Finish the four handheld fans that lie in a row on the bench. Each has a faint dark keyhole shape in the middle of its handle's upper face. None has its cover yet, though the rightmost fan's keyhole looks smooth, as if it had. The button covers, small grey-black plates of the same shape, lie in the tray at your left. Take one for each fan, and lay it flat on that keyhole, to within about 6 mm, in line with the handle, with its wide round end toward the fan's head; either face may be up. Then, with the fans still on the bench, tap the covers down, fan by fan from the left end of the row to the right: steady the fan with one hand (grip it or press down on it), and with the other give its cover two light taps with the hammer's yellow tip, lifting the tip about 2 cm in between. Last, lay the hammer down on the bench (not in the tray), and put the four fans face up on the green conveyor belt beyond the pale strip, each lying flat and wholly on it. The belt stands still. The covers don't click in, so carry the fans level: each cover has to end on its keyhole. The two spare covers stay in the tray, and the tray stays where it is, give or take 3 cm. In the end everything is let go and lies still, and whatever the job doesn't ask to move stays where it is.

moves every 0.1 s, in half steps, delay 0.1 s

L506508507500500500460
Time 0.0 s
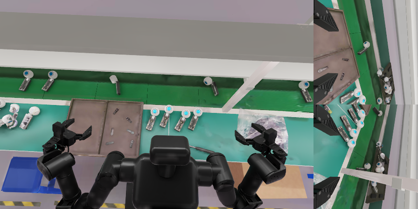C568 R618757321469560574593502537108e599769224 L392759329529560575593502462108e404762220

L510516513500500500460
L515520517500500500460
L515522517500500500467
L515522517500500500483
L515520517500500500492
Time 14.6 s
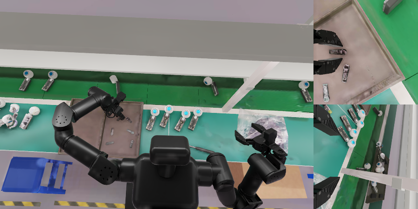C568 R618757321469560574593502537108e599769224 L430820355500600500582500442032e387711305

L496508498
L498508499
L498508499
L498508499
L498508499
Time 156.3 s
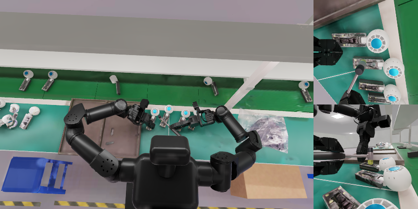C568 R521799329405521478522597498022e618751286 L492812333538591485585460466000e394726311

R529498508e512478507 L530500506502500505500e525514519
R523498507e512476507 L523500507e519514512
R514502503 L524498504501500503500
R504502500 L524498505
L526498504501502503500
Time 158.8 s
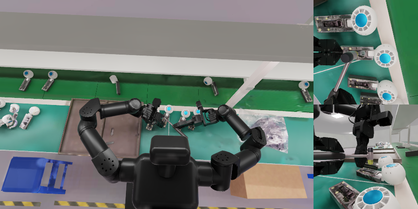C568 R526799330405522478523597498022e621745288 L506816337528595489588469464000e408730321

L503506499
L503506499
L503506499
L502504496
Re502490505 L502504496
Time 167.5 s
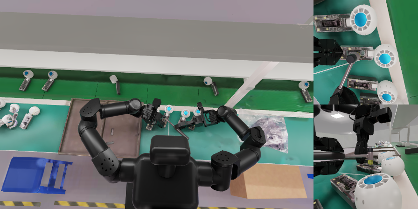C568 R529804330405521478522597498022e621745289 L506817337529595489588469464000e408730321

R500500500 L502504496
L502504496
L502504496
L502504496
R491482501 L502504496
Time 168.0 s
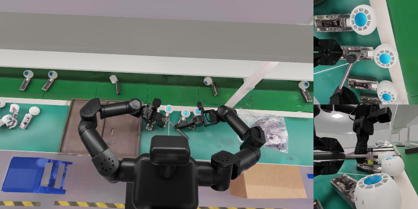C568 R529804330405522478523597497022e621744289 L506817337529595489588469464000e409730321

R481460503 L502504496
R486466503 L502504496
R497486503 L502504496
L502504496
L502504496
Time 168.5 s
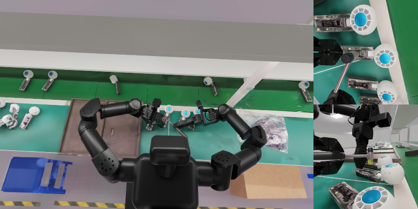C568 R527799331405522478523597497022e622743289 L506817337529595489588469464000e408730321

L502504496
L502504496
L502504496
L502504496
R512500496 L502500496
R523500492 L502496496
R527500492 L502492496
R527500492 L501488498
R527500492 L506482500
R528500490 L513478499500502500500
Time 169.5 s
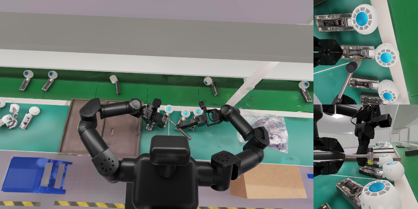C568 R533799329405522478523597497022e624741287 L506816336528595488588469464000e409730321

R528502490 L520478498
R527502492 L522478498501504498500
R525500493 L525486497
R523500492 L529494497
R523500492 L530498495500502500500
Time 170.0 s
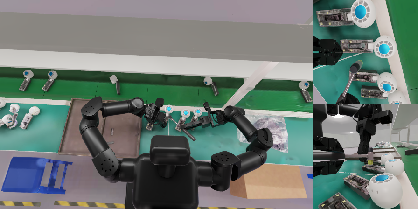C568 R540799327405522478523597497022e626739285 L511812335528595488587469462000e411729323

R523500492 L531498493
R520500493502500501490 L528498494500502500500
R521502491 L529500493
R521502491 L531500493501502498500e522516505
R523500492 L532500491e522518505
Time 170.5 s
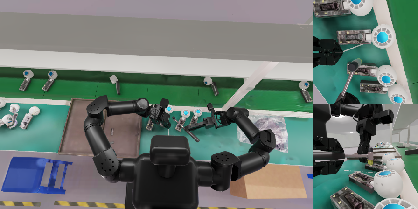C568 R545799326405522478523597498022e628737283 L518812334528595487587469461000e417730326

R523500492 L531500493500502500500
R520502493 L528498494
R518502492 L528498494500502500500
R518502492 L526500494
R518504492 L526500494499502497500
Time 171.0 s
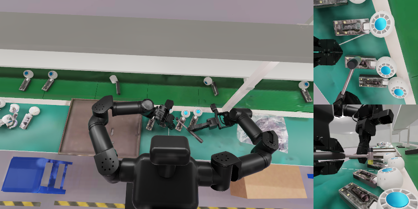C568 R551799324405522478523597499022e629735281 L525813332527595487586470459000e423732327

R516504492 L524500495
R516502493 L521498496
R515502495 L521498496500502500500
R512502496 L517498496
R506502496 L514500497
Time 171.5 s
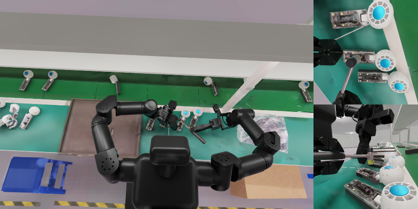C568 R555799323405522478523597498022e630734280 L530813331528595486585469458000e427733328

L513504499
L512506496
L510506496
L510504498
L510504498
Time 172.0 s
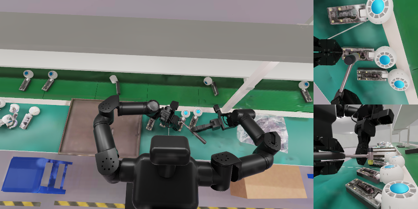C568 R555799323405522478523597498022e631734279 L532814330528595486585469458000e430734329

L510504498
L508504497
L505502498
L503504499
Re500492506 L503504499
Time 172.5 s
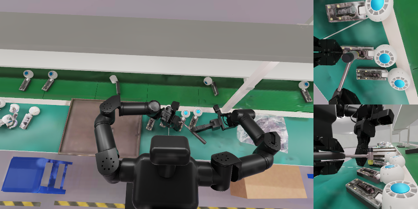C568 R555799323405522478523597498022e631734280 L533815330527595487585469458000e431735329

Re501492507 L503506497
L503506497e503512497
L503506497
L503502499
L502502501
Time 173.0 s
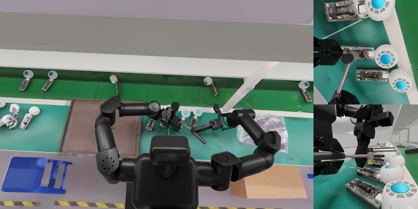C568 R555799323405522478523597498022e631733280 L533816330527595486585469458000e431736329

L503502499
L504504500
L504504500
L503504499
L501506498
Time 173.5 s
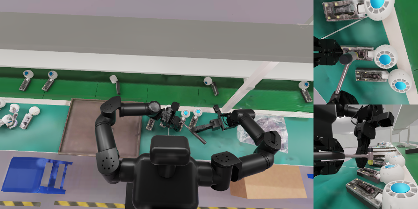C568 R555799323405522478523597498022e631733280 L534817330528595486585469458000e431736329

L501506498
L501504498
L499504497
L499504497
L499504497
L499504497
L499504497
L499504497
R502502501 L499504497
R502504501 L499504497
R502506501 L499504497
R500506500 L499504497
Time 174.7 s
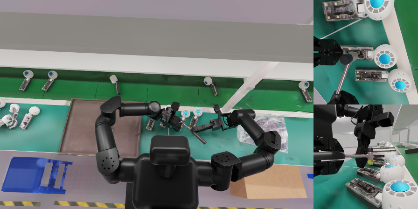C568 R556799323405522478523597498022e631733280 L534817330528595486585469458000e431736329

R503506499 L499504497
R503506499 L499504497
R503508499 L499504497
R501506498 L499504497
R501506498 L499504497
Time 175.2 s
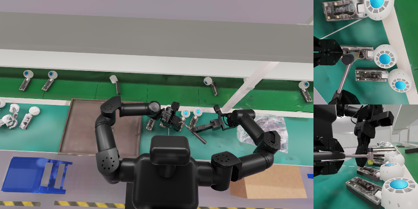C568 R556800323405522478523597499022e631733280 L534817330528595486585469458000e431736329

R501506498 L499504497
R501508498 L499504497
R501508498 L499504497
R501508498 L499504497
R501506498 L499504497
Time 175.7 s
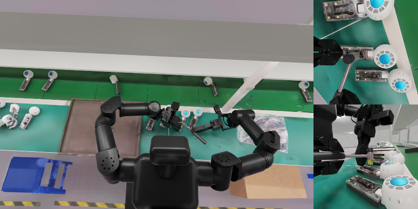C568 R557801323405522478523597499022e630733280 L534817330528595486585469458000e431736329

R501506498 L499504497
R501506498 L499504497
R501506498 L499504497
R501506498 L499504497
R501508498 L499504497
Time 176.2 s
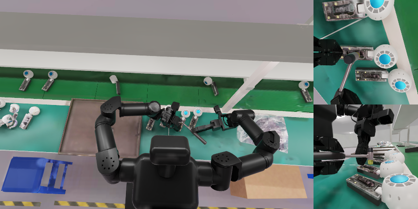C568 R557802323405522478523597499022e630734280 L534817330528595486585469458000e431736329

R503508499 L499504497
R503508499498500499490 L499504497
R501506498 L499504497
R501506498 L499504497
R501506498 L499504497
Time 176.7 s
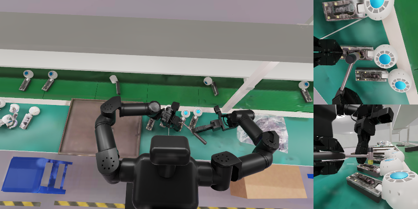C568 R557803323405522478523597498022e630734281 L534817330528595486585469458000e431736329

R501506498 L499504497
R501506498 L499504497
R501508498 L499504497
R501508498 L499504497
R503508497 L499504497
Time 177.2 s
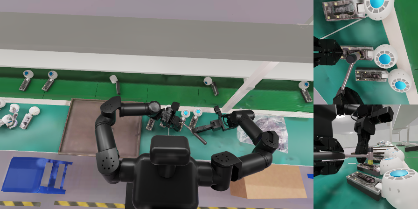C568 R558804323405522478522597498022e630735281 L534817330528595486585469458000e431736329

R503510497 L499504497
R503512497 L499504497
R500500500500500500490 L499504497
L499504497
L499504497
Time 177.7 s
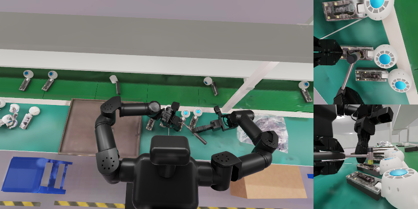C568 R558804323405521479522598498022e630735281 L534817330528595486585469458000e431736329

L499504497
R490480502 L499504497
R481460503 L499504497
R487468505 L499504497
R498490504 L499504497
L499504497
L499504497
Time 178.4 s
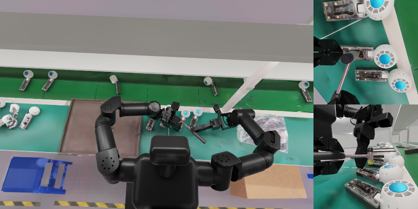C568 R556799324405521478522597498022e630733281 L534817330528595486585469458000e431736329

L499504497
L499504497
L499504497
L499504497
L499504497
L499504497
R501502498 L499504497
R501504498 L499504497
R503506499 L499504497
R503508499 L499504497
R501508498 L499504497
R502506496 L499504497
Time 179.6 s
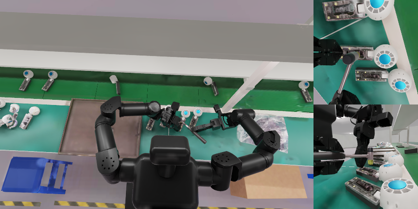C568 R556800324405521479522597498022e630733281 L534817330528595486585469458000e431736329

R502506496 L499504497
R502506496 L499504497
R502508496 L499504497
R502508496 L499504497
R502506496 L499504497
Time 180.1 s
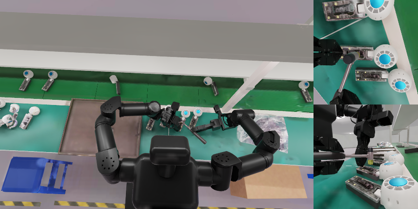C568 R556801323405521479522597498022e630734281 L534817330528595486585469458000e431736329

R501506498 L499504497
R503506499 L499504497
R502508496 L499504497
R502508496 L499504497
R502506496 L499504497
